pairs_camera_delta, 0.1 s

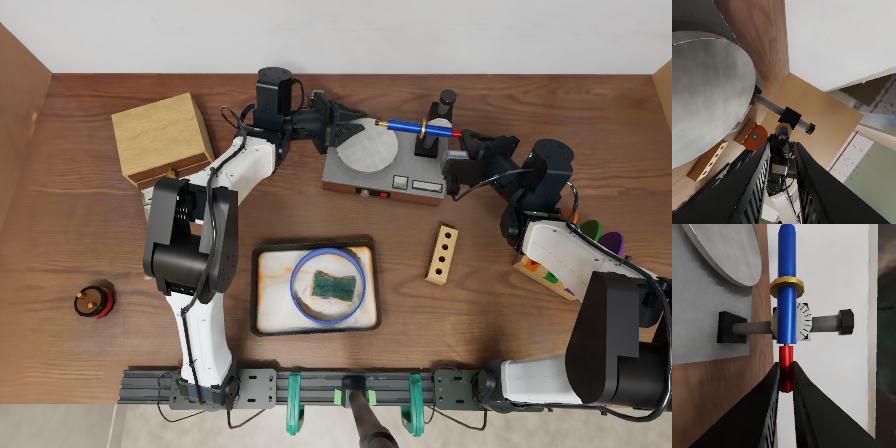R 254 -169 709, -38 -73 57, 5 -63 -78, 14. L 47 -205 724, 94 -15 30, 9 -75 -65, 26. Camera 786, 0 -34 -94

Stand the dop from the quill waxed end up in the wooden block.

R: grip=-14 | L: position x=+14 y=+3 z=-1 rotation rx=+0.1 ry=-0.1 rz=-0.2 grip=+1
